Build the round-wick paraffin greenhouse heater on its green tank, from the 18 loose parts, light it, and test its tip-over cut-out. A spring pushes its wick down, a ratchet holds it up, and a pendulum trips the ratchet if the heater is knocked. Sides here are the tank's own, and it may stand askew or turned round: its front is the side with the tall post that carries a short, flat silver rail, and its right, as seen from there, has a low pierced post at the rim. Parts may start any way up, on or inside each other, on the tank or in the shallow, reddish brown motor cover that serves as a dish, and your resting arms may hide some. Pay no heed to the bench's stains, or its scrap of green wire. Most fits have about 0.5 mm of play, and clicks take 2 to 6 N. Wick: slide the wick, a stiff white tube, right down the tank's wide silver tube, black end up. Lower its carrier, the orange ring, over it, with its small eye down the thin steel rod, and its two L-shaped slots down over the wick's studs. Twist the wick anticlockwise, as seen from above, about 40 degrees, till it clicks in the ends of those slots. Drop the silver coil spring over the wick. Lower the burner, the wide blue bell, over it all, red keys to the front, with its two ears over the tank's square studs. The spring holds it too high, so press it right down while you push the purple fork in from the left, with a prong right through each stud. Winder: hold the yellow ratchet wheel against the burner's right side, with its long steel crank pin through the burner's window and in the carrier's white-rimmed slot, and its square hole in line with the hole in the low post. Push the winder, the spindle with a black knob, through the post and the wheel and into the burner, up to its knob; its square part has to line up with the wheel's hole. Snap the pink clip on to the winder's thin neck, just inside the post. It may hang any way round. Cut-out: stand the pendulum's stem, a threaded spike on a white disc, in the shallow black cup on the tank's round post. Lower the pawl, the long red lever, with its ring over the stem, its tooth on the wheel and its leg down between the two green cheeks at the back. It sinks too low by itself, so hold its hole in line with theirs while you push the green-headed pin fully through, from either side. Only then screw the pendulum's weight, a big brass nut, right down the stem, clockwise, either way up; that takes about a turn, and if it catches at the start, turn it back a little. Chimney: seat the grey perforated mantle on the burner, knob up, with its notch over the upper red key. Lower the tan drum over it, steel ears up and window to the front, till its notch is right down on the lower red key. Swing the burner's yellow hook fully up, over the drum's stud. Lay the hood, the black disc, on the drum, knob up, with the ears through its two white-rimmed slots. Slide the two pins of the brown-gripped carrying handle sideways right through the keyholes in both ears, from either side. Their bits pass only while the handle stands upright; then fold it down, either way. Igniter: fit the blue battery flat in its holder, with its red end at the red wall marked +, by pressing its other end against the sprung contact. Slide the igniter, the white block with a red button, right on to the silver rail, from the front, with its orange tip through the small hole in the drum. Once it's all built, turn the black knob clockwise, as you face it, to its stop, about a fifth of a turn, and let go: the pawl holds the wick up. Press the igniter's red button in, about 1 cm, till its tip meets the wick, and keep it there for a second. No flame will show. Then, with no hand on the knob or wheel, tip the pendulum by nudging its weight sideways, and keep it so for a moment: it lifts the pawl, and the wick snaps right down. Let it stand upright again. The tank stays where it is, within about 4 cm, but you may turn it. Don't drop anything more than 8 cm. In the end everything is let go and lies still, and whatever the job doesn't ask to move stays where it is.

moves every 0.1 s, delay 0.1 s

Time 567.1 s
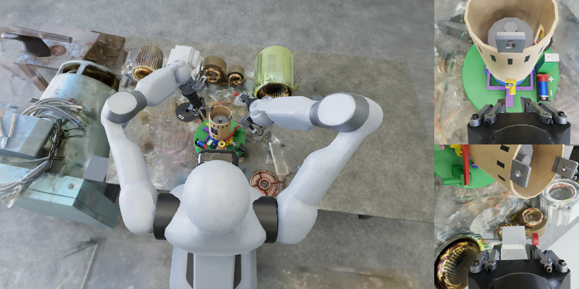C562 R533749443480564574418448523040e589635340 L490783432532593480447500415025e423688375

R461479483513474487490e487488490
R459482477513474487490e487487489
R458485471512473487490e487488488
R458491464511472487490e487488488
